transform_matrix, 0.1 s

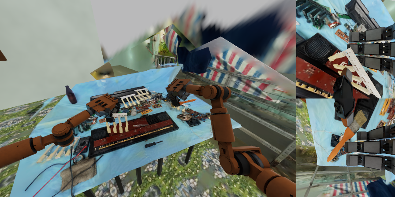R 702 -228 202, -19 -49 -85, -87 48 -8, 13, tips -137 -56 127, -142 -98 115, -84 -96 111, -64 -122 100. L 632 256 121, -6 11 -99, 95 31 -2, 18, tips -135 68 121, -117 90 118, -91 112 117, -68 138 107. Base. Camera 80 0 609, 86 0 -50, 0 -100 -1
right matrix: -0.452 -0.871 -0.190 0.702 -0.728 0.484 -0.485 -0.228 0.515 -0.081 -0.853 0.202; gripper: 0.013; thumb: -0.137 -0.056 0.127; index: -0.142 -0.098 0.115; middle: -0.084 -0.096 0.111; ring: -0.064 -0.122 0.100
left matrix: -0.304 0.951 -0.060 0.632 0.945 0.309 0.111 0.256 0.124 -0.023 -0.992 0.121; gripper: 0.018; thumb: -0.135 0.068 0.121; index: -0.117 0.090 0.118; middle: -0.091 0.112 0.117; ring: -0.068 0.138 0.107
base: 0.000 0.000 0.000

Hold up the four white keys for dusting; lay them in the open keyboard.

right matrix: -0.454 -0.871 -0.190 0.702 -0.728 0.485 -0.485 -0.228 0.515 -0.082 -0.853 0.202; gripper: 0.011; index: -0.143 -0.099 0.116; ring: -0.063 -0.121 0.099
left matrix: -0.304 0.951 -0.061 0.635 0.945 0.309 0.111 0.257 0.124 -0.024 -0.992 0.121; thumb: -0.135 0.068 0.120; index: -0.118 0.090 0.119; ring: -0.069 0.138 0.107
